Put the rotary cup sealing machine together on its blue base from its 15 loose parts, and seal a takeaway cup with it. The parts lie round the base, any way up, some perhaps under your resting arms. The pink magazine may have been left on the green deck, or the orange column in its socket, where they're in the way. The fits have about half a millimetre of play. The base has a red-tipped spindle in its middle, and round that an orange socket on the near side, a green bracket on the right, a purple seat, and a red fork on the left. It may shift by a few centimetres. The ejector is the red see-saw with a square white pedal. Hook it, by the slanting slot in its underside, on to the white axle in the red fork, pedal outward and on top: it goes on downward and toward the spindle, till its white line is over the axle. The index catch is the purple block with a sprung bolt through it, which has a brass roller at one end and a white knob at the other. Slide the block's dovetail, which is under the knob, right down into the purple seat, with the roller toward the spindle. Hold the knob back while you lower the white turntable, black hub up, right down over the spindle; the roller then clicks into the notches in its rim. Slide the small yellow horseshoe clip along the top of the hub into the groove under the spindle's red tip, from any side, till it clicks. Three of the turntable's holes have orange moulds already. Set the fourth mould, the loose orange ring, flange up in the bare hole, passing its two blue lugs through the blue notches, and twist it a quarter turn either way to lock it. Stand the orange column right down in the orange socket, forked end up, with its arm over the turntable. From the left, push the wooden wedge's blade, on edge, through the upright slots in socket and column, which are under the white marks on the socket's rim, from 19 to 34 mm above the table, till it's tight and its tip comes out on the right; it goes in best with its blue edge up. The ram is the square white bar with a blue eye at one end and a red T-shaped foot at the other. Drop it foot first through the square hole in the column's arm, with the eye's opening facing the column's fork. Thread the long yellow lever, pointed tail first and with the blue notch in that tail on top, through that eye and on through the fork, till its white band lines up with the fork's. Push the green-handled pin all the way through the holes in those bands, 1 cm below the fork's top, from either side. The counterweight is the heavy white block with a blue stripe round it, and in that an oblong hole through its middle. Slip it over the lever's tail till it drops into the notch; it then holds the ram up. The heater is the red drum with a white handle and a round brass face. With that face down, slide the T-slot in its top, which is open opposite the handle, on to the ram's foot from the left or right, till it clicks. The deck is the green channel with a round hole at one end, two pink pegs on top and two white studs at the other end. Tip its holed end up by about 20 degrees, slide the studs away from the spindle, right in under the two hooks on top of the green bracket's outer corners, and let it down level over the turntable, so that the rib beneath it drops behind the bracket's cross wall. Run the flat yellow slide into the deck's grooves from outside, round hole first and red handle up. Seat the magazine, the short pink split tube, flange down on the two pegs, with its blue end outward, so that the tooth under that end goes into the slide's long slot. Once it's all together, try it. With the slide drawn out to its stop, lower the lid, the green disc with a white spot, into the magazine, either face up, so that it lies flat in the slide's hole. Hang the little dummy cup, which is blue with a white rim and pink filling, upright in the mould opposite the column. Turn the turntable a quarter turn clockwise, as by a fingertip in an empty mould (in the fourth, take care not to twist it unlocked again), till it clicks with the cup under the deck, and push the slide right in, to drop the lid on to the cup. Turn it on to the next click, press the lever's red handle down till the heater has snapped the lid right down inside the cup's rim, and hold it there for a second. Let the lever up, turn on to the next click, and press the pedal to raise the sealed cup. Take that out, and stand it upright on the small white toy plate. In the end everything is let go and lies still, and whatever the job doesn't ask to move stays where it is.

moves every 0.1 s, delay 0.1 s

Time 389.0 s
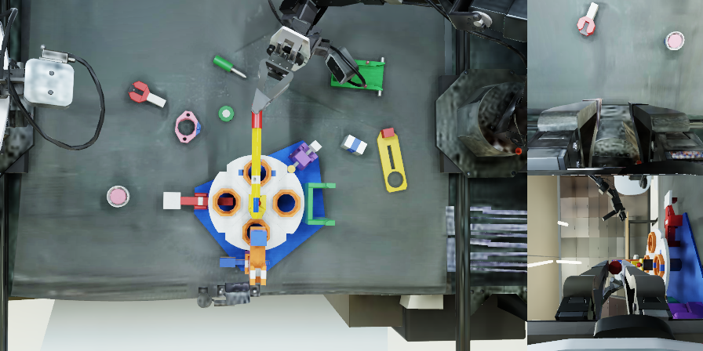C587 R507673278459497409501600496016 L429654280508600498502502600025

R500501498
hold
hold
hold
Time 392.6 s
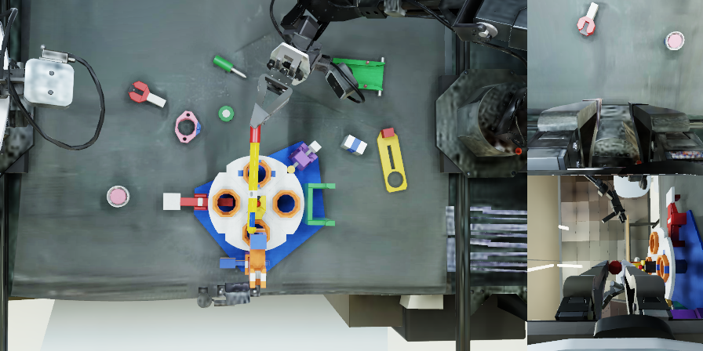C587 R507673273457497410502600496016 L429654280508600498502502600025

R501500492
R501500492
R501500492
R501500493
R502500495
R501500496
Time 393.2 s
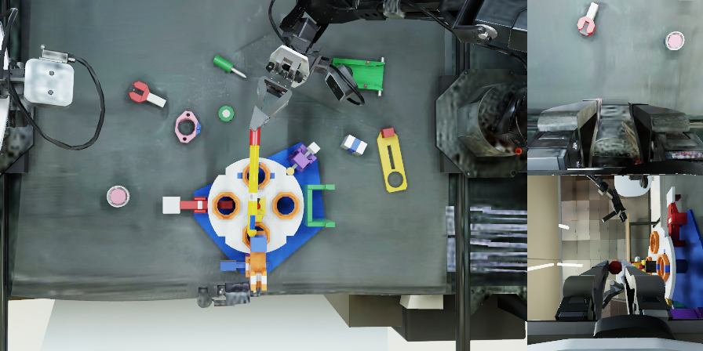C587 R507673272458496410502600495016 L429654280508600498502502600025

R501500496
R501500496
R501500496
R501501496
R501500497
R501500498
R501500498
R501500498
R501501498
R501500498
R501500498
R501500498
R501500498
R501500498
R501500495
R500500493
R500500492
R500500494
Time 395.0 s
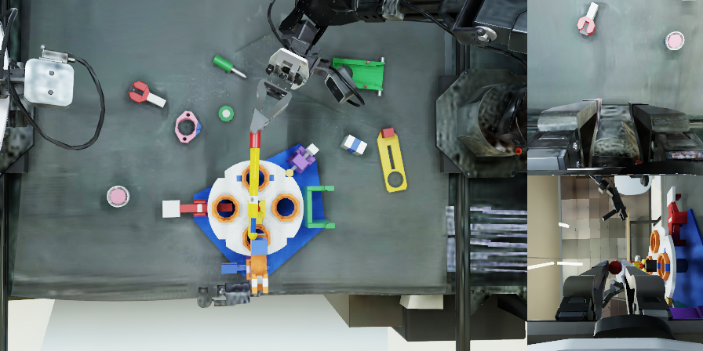C587 R507673270459496409501600495016 L429654280508600498502502600025

R501501498
R501501500
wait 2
R501501505 L512502491498503496500
R501501509501501498490 L524504482495506493500
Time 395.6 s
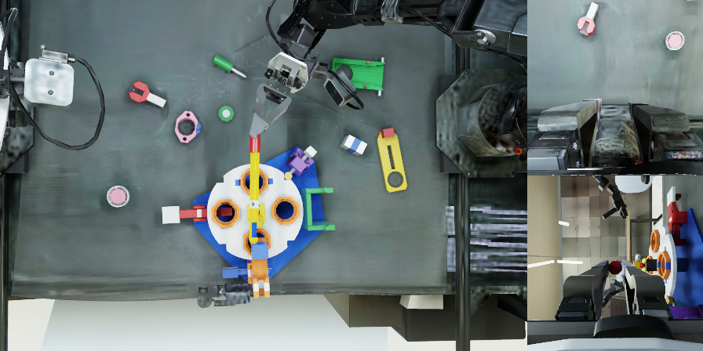C587 R507673269460496409501600495016 L429654280509600497502502600025

R501501512 L532506475493508491500
R500501512 L523504482495507493500
R500500515500502495490 L523504480495506493500
R500500519499503491490 L527504476495507492500
